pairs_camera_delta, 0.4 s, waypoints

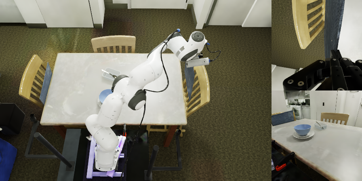R 389 -207 1449, 17 24 96, -98 10 15, 2. Camera 1563, 1 -54 -84

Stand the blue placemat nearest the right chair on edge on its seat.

position x=+17 y=+78 z=+156 rotation rx=-2.9 ry=-2.0 rz=+2.0 grip=-2
